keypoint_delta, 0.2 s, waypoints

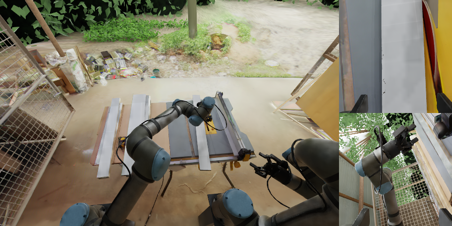R 467 804 343, -79 -8 61, -29 92 -26, 88. L 221 912 690, 1 97 26, 100 0 -4, 88. Camera 970, -2 75 66, 100 2 0

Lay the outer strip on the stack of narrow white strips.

R499500499501499500500498500 L503540500498499501506501499
